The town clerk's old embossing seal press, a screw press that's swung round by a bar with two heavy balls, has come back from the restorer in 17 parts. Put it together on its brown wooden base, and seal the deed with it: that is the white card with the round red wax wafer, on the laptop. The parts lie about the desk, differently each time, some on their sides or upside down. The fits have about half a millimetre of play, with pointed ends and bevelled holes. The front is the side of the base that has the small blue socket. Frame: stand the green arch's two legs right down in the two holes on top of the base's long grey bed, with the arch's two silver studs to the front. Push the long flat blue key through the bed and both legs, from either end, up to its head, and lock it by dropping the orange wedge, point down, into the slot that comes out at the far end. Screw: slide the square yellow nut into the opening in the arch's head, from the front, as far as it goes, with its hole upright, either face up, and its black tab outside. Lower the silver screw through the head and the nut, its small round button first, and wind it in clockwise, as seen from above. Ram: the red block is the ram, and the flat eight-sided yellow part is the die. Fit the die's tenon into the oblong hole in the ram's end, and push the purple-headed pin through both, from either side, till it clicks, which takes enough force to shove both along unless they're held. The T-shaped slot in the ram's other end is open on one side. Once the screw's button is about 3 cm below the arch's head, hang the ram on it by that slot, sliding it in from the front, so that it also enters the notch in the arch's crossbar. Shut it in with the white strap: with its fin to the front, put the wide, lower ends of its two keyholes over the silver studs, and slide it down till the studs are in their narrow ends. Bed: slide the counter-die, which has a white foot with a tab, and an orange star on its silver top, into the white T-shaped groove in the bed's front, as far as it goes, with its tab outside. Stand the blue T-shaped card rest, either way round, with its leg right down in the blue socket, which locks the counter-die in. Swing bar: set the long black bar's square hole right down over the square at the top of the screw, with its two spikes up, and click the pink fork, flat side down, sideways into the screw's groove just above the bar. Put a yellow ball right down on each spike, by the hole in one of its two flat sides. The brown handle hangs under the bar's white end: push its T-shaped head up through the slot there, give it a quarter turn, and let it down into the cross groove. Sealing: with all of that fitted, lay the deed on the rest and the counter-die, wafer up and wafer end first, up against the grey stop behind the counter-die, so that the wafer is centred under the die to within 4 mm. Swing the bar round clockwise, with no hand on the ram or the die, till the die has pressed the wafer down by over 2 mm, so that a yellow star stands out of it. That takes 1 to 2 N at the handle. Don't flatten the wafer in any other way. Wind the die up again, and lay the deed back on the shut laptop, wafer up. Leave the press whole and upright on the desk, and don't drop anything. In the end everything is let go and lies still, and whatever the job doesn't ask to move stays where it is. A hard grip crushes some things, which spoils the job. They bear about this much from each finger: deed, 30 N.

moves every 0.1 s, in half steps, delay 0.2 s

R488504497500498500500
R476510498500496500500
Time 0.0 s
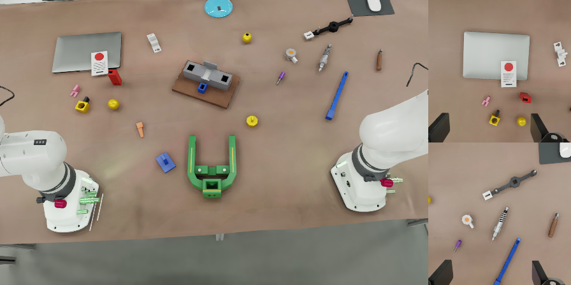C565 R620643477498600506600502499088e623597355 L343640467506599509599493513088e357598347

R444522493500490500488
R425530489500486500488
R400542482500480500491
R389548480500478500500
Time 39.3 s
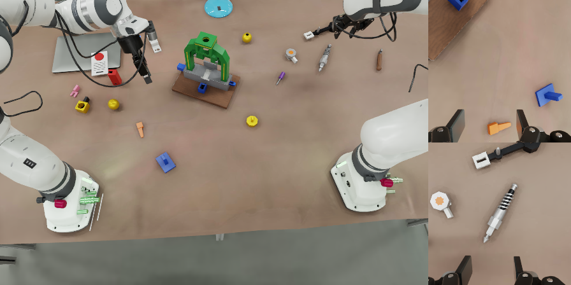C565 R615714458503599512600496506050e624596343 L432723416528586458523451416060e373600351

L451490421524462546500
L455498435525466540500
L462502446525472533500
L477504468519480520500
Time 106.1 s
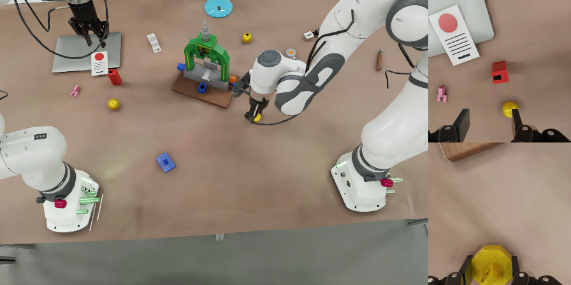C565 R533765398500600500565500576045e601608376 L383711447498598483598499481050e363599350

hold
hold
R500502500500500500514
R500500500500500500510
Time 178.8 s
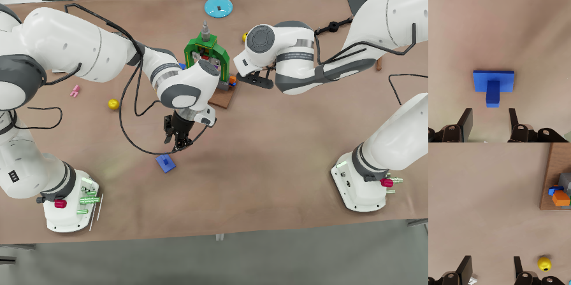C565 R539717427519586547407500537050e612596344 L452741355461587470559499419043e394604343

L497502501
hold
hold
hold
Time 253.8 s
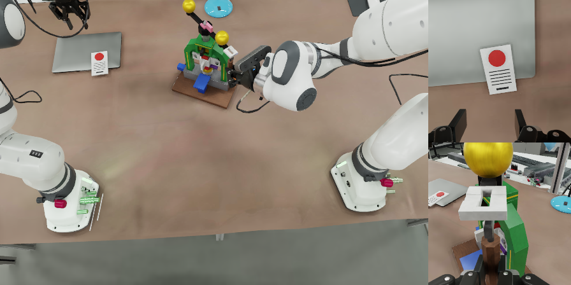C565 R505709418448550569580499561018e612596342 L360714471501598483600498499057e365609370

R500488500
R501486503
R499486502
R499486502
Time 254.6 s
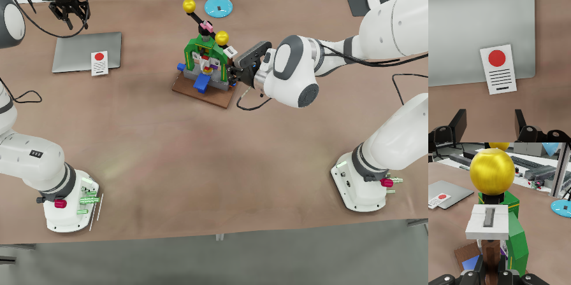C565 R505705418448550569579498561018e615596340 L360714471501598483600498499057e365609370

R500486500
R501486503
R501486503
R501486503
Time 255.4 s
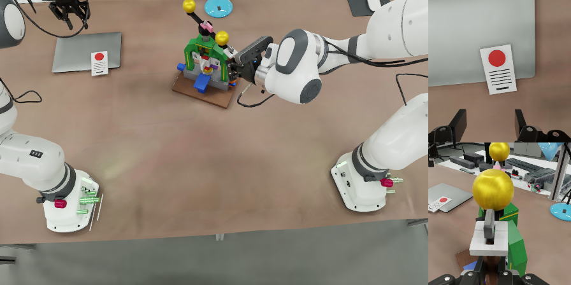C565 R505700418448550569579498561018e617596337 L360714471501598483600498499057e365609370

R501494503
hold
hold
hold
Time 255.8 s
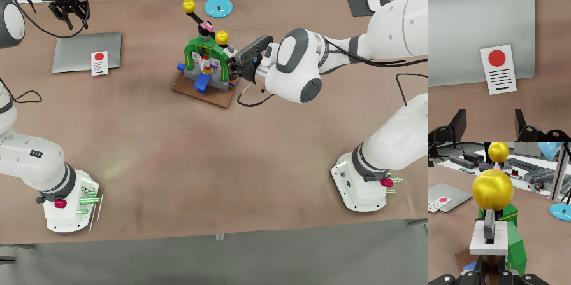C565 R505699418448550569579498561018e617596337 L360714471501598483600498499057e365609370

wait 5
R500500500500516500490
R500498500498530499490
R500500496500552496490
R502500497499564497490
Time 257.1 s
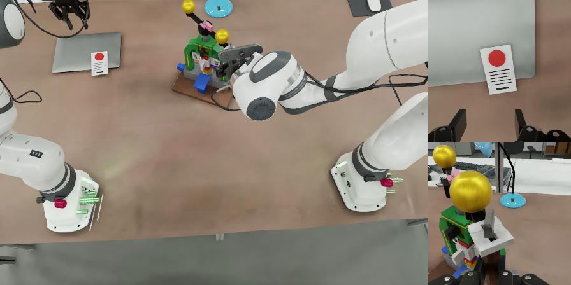C565 R506699418491551585599498512018e608597340 L360714471501598483600498499057e365609370

R496500500502568497490
R495500497500568496490
R496498500501568498490
R497498498502570497490
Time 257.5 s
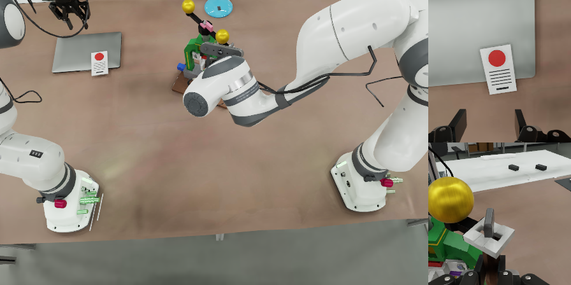C565 R506699418534552578592497461018e588606354 L360714471501598483600498499057e365609370

R495502497502556497490
R495506497501544498490
R499508495503522499490
R500510496501506498490
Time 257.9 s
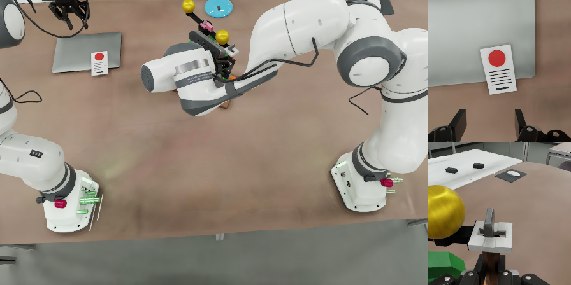C565 R506700419566551556566497425018e570621363 L360714471501598483600498499057e365609370

R500508496
hold
hold
hold
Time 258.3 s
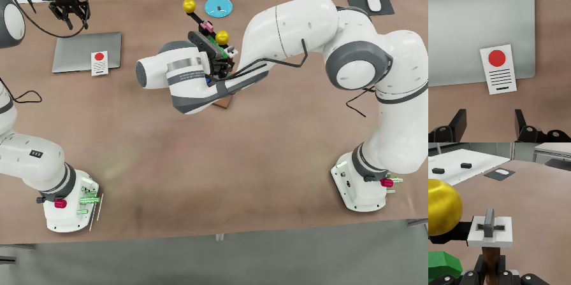C565 R506701418569551551562496421018e566624364 L360714471501598483600498499057e365609370

hold
hold
hold
hold
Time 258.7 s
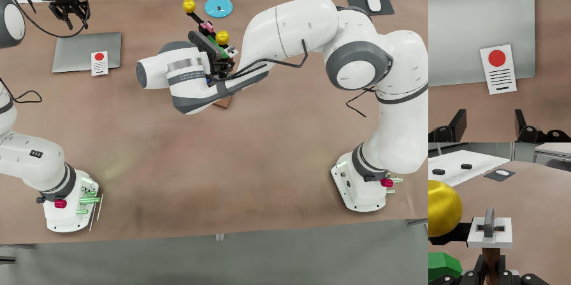C565 R506701418569551552562497421018e566624364 L360714471501598483600498499057e365609370

hold
R500500500500500500514
R497498501499500502510
R494494499499500502510 L499500497502498504500
R490492494 L500502496506494510500
R479486484 L502506489511490525531
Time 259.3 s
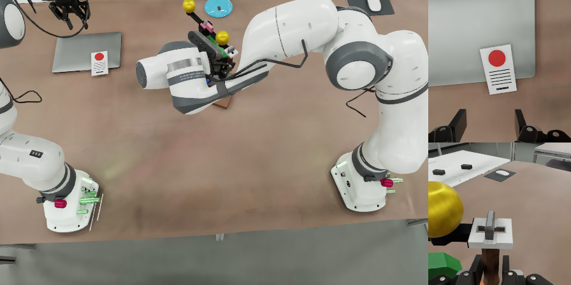C565 R506701418569551552562497421026e566624364 L360714471501598483600498499057e365609370

R472480477 L502508485512484535531
R469466473 L503514479521480544528
R475456476 L500516477528480548519
R497436482 L503522471538484547510
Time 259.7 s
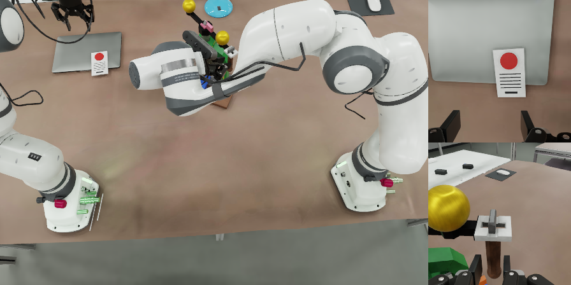C565 R501697415568551552562497421028e564626362 L361715469483598490598518510073e368606365

R518424489 L501524470544488544500
R552408498498500499522 L500532468550496533500
R573404501498500499522 L504538465555502525500
R597412503498500499519 L506546462553512508500
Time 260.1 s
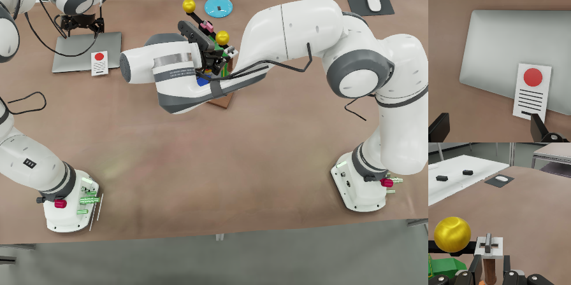C565 R502683411569551552562497421029e567622358 L361720464453587512586543529088e370602356

R603426502497500501510 L507548465550520497500
R564466500 L504534472530514492500
R569482496 L503538474518518480500
R595488492 L514544480517524471500
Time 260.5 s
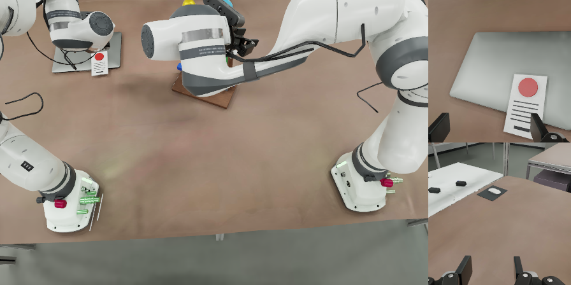C565 R521665412569551551561497421050e584607353 L363729456451575544586535536088e367599349

R578486497 L503548467510518474500
R573506489 L500546477501514475500
R585538484 L519548495498518471500
R573532494 L504552486495514476500
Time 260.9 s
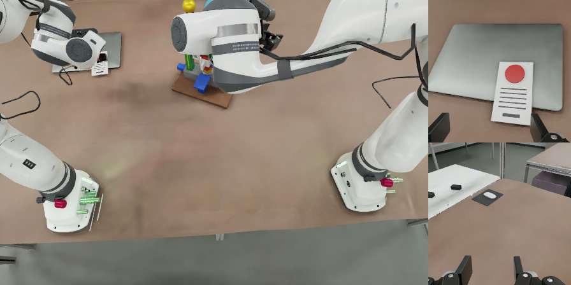C565 R536661411569551551561497421050e599599346 L364737451471577556595517527088e364599350

R553526491 L498540499496508484500
R547540486 L512538503496508484500
R552552490 L502538504494506490500
R534534494 L499526509
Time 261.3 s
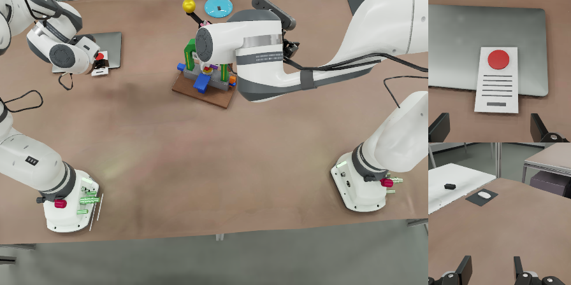C565 R550667408569551551561496421050e609597339 L366746449488582555598502518088e366602358

R507510495 L506504506e483502506
R501506498 Le482498499
L490500497
hold
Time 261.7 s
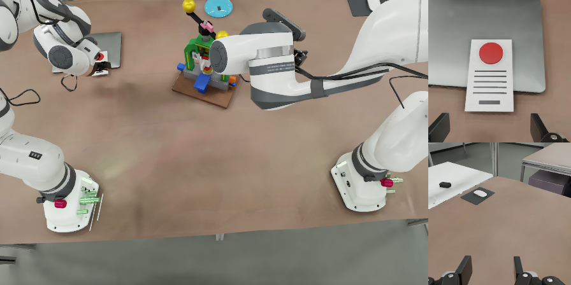C565 R556673407569551551561496421050e613596336 L366751451491584554599500516088e365605364

L510500499
hold
hold
hold
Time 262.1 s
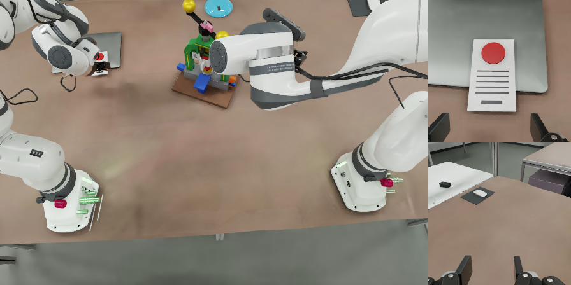C565 R556673407569551551561496421050e613596336 L366751450491584554599500516088e364605364

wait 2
L500506504
L498512508
L496528519
L497538526
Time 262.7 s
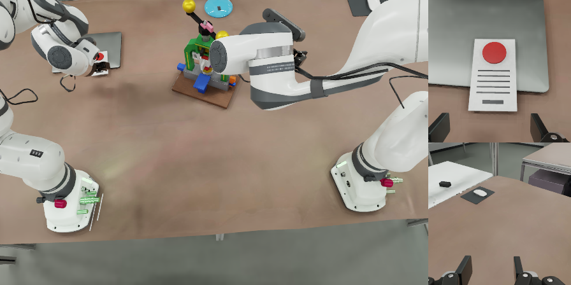C565 R556673407569551551561496421050e613596336 L366751450491584554599500516088e364606365

L496542528e470528545
L497538526e459526539
L490530522
L497530521
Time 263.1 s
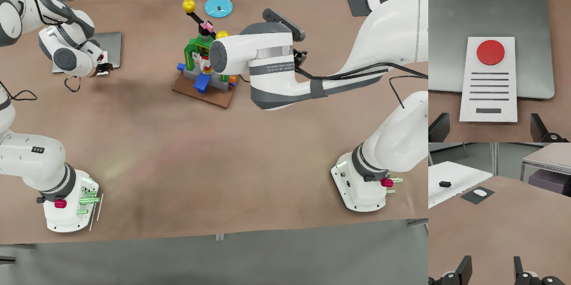C565 R556673407569551551561496421050e613596336 L365759455491584554599500516088e363610372

L512522519
L503516511e478514515
L495504504498500499484e475504504
L492500502498498499484
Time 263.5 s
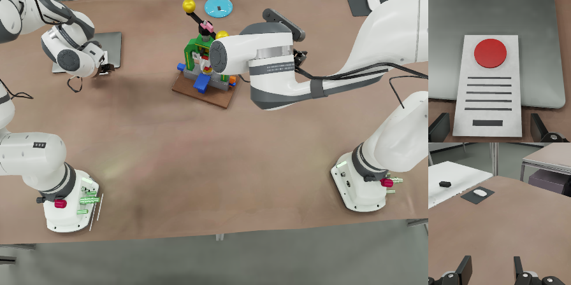C565 R556673407569551551561496421050e613596336 L365764458491584554599500516088e359614377

L500502500500500500488
L508502502
hold
hold
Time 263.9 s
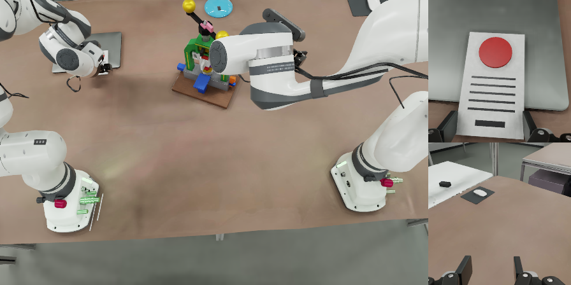C565 R556673407569551551561496421050e613596336 L364764459492584554599500516072e356614377

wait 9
L500494500
L500488500
L503470499
L505454499
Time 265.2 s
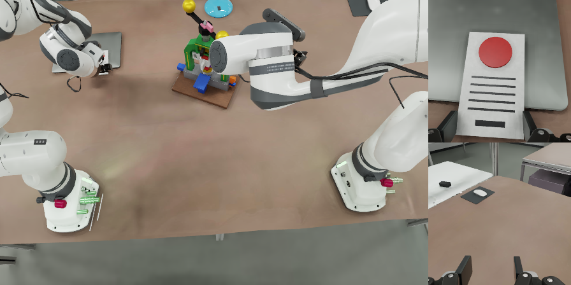C565 R556673407569551551561496421050e613596336 L364764459492584554599500516073e356614377

L520438493501502498500e507464456
L531436486500504500500e511462449
L555432476499508502500
L575432469499510502500
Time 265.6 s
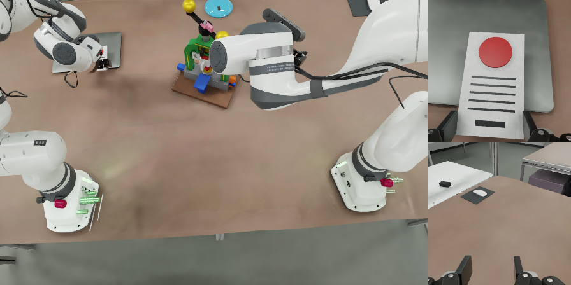C565 R556673407569551551561496421050e613596336 L366755458493584554599499515073e358609371

L599436460498512499500
L602442455497512501500
L604450451497512501500
L607454451497512501500
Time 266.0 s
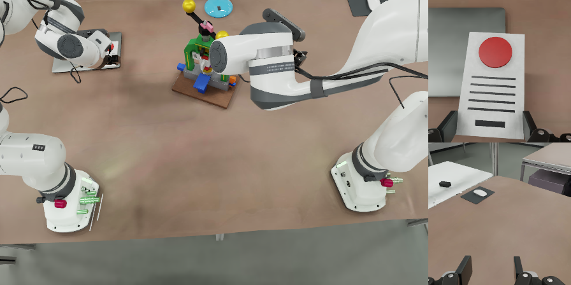C565 R556673407569551551561496421050e613596336 L381744453496584553600499508073e362603360

L613464447497514501500
L613470447496514502500
L613478445496514502500
L613482445497514501500
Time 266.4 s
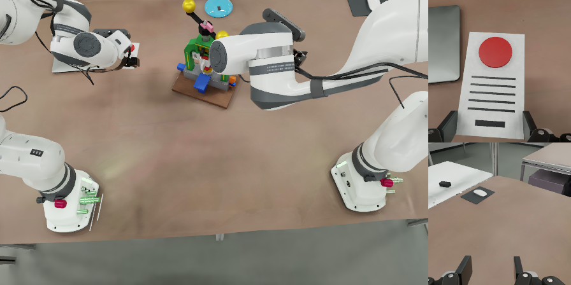C565 R556673407569551551561496421050e613596336 L404735443502586551600499497073e366598347

L613488445497514501500
L613494445497514501500
L614502443497514501500
L613510445497514501500
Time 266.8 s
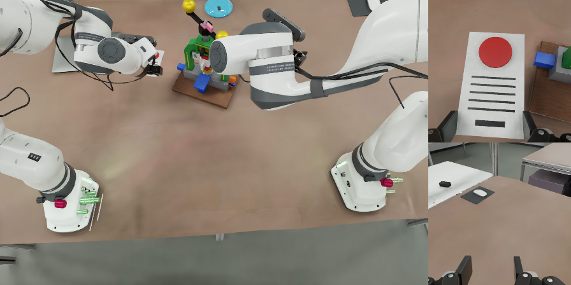C565 R556673407569551551561496421050e613596336 L431732430508587548599500484073e371597342

L607522446497512501500
L607528446498512499500
L596536458498512499500
L585540473500510500500
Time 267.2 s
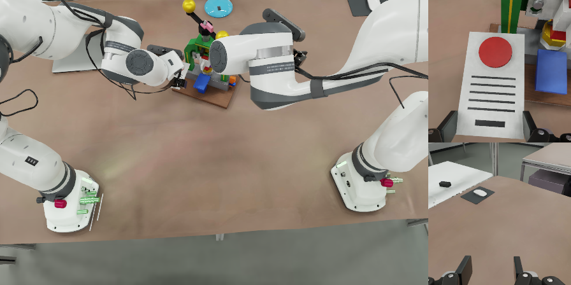C565 R556673407569551551561496421050e613596336 L452734419512588545597500475073e377599345

L560540493
L543536502500504500500
L523520508
L512510511
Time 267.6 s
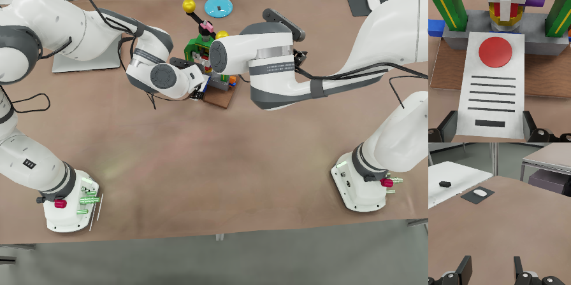C565 R556673407569551551561496421050e613596336 L469743413515589543595500468073e386605354

L506500506
L504498500
L504496498
L504496498
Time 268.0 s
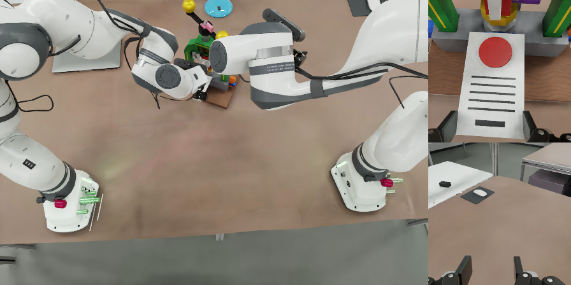C565 R556673407569551551561496421050e613596336 L472747414515589542594500467073e388607359

L504496498
L504496498
hold
hold
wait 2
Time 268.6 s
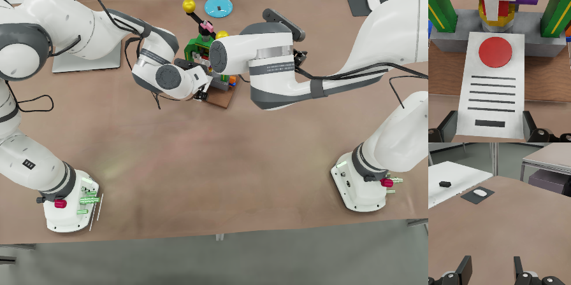C565 R556673407569551551561496421050e613596336 L472747414515589543594500467073e388607358

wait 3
L501502505
L505502512
L509504521
L513506526
L512504528
L512502528
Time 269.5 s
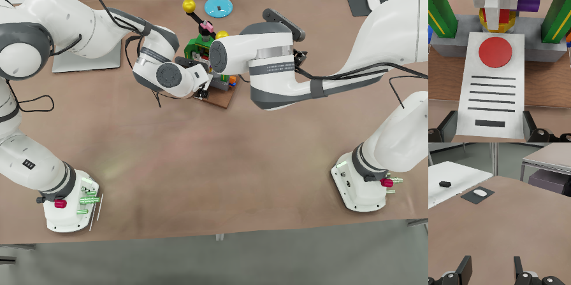C565 R556673407569551551561496421050e613596336 L473747417515589543594500467073e389608359

L512502528
L513504526
L509504517
L506502513
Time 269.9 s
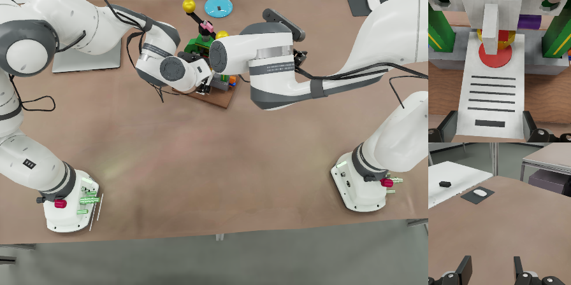C565 R556673407569551551561496421050e613596336 L475747422515589543594500467073e390610362

L505502512
L507504516
L506506513
L506506513
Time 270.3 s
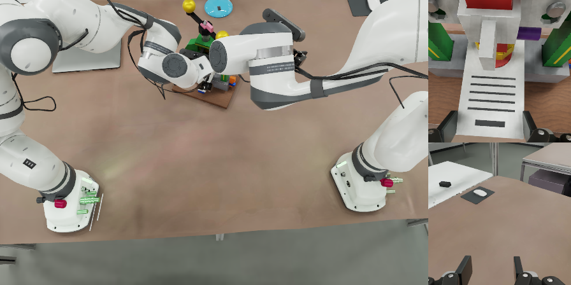C565 R556673407569551551561496421050e613596336 L477747425515589543594500467073e390611364

L506504513
L504504509
L501504505
L502502504
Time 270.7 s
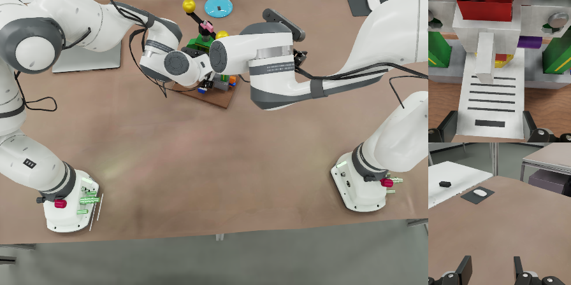C565 R556673407569551551561496421050e613596336 L478747427515589543594500467073e391613366

L502502504
L502502504
L502502504
L502502504
L502502504
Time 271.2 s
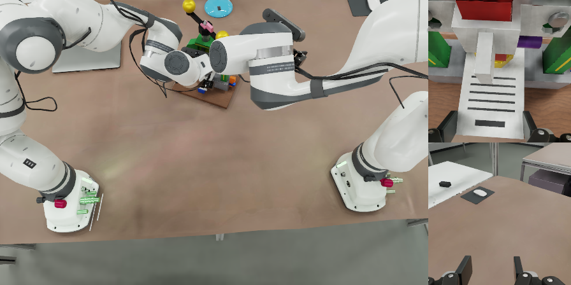C565 R556673407569551551561496421050e613596336 L478748427515589543594500467073e391613366

L502502504
L501500503500500500515
L500498500500500500515
R496500502495496497500 L499494497500500500512
R493498505489492496500 L498492492
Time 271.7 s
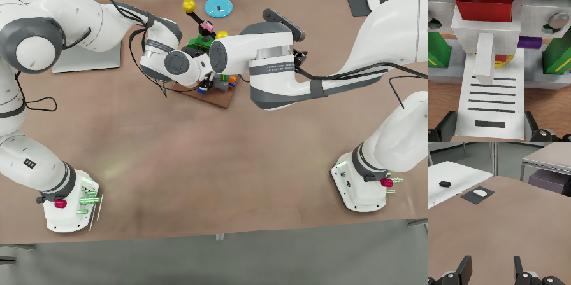C565 R556673407569551551561496421050e613596336 L478747428515589543594500467075e391613366

R485498510477484492516 L490480481
R480498514466480487516 L485472470
R473498519454474483513 L475468447
R468498523446468481500 L468472431
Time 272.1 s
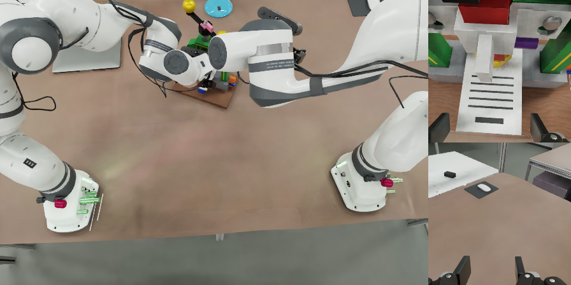C565 R554673408568553551566486426054e613596336 L478746427516589543594500467088e390612365

R465496524444464481500 L462484414
R466496522444462481500 L461494408
R465496521445460482500 L463506416
R465496524447458483500 L467512428
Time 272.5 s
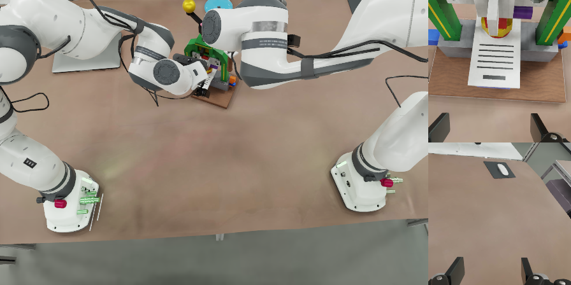C565 R547673413564563544577449461067e609597341 L471740411515589543594500467088e385604353

R465496524448456486500 L479510456
R465496521448456486500 L486510471
R465496521450454487500 L494504490
R464496523451452488500 L496502495
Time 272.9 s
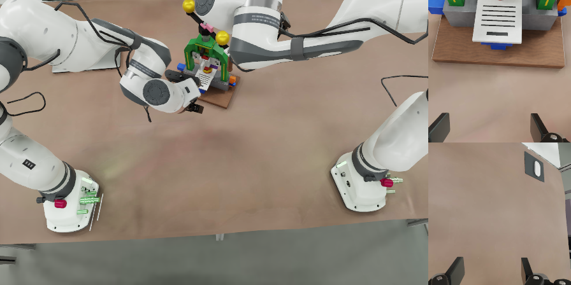C565 R540673417559572537574434511067e606598345 L466742398515589543594500467088e383601347

R465496521452450491500
R465496521452448491500
R464496523454446492500
R462496522456446493500
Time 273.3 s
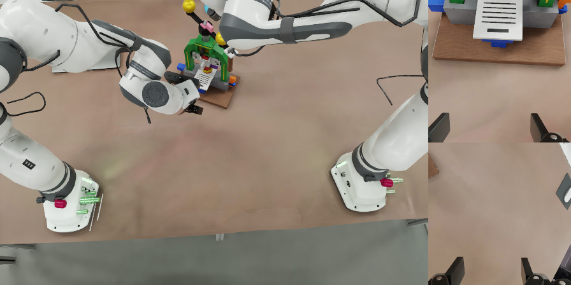C565 R532672422553579530554441560067e601599350 L466743398515589543594500467088e383601347

R462496522458446497500
R463494520458444497500
R463494520460442498500
R463496520462442499500
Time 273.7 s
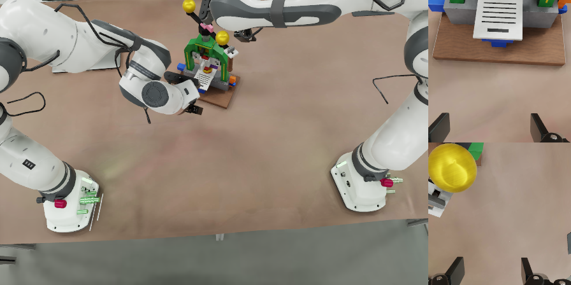C565 R524672426546586523519465592067e597602356 L465743398515589543594500467088e383601346

R461496519465440501500
R460496521467440502500
R461496519468438503500
R461496519468438503500
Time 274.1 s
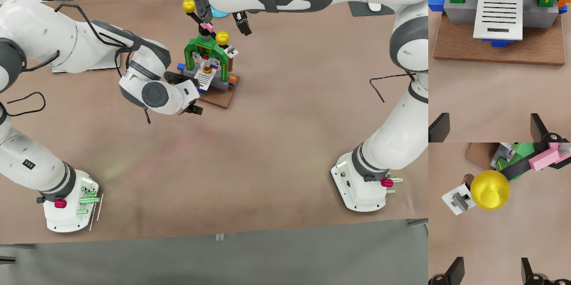C565 R517671430538591517480490597067e594604360 L465743398515589543594500467088e383601346

R460494521472436505500
R459494520474434506500
R460496518475434507500
R461496519477436508500
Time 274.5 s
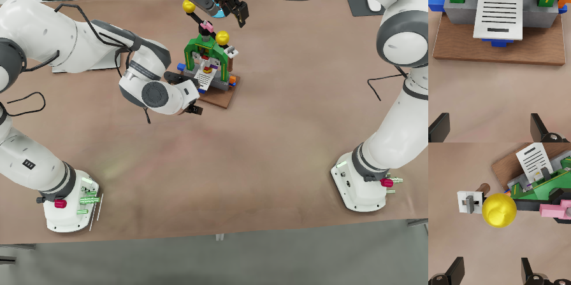C565 R508671434528595512432511572067e590608367 L465743398515589543594500467088e383601346

R461496519480434507500
R460496518482432508500
R458496517483432509500
R460496518485434510500
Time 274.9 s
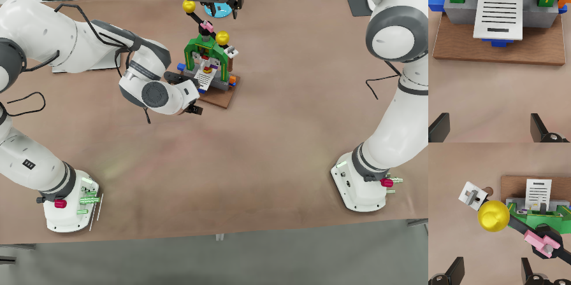C565 R499670438518598507405515527067e588611372 L465743398515589543594500467088e383601346

R460496518490432510500
R459496516491432511500
R464504514492438509500
R468510516493444508500
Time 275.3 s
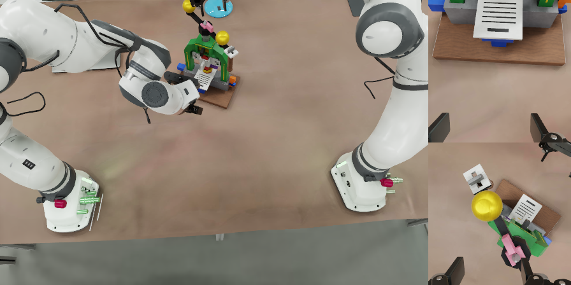C565 R491669442507600504404508475067e585616377 L465743398515589543594500467088e383601346

R474520513496460507500
R482522508497474505500
R493520500499486502500
R496518500
